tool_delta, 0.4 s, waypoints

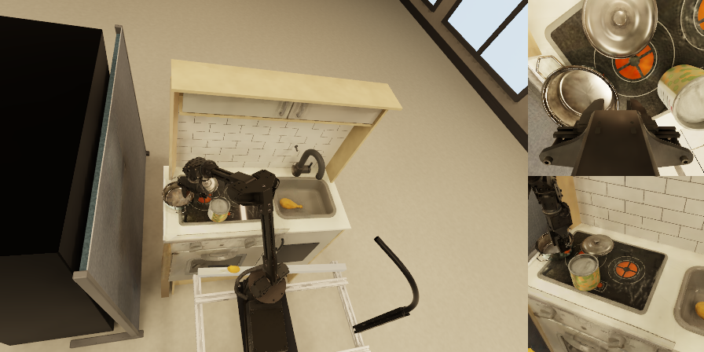R -14 844 526, 0 100 0, 94 0 -34, 29. Camera 968, 20 78 60, 97 -25 0

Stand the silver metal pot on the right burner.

R498501527500500500501
